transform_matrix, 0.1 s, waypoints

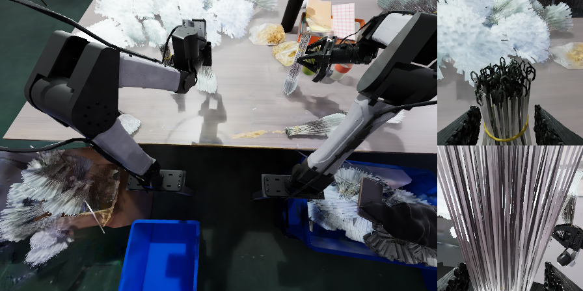R 457 -280 171, 41 84 -34, -90 43 -3, 57. L 481 94 191, 97 -12 -22, -12 -99 0, 43. Camera -73 -1 560, 37 4 -93, 5 -100 -2
right matrix: -0.121 -0.902 0.415 0.457 -0.324 0.431 0.842 -0.280 -0.938 -0.032 -0.344 0.171; gripper: 0.057
left matrix: 0.216 -0.119 0.969 0.481 -0.023 -0.993 -0.117 0.094 0.976 0.003 -0.217 0.191; gripper: 0.043

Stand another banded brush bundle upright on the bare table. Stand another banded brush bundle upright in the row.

right matrix: -0.149 -0.904 0.401 0.456 -0.327 0.428 0.843 -0.280 -0.933 -0.006 -0.359 0.159; gripper: 0.016
left matrix: 0.232 -0.125 0.965 0.482 -0.034 -0.992 -0.121 0.093 0.972 -0.005 -0.235 0.174; gripper: 0.000
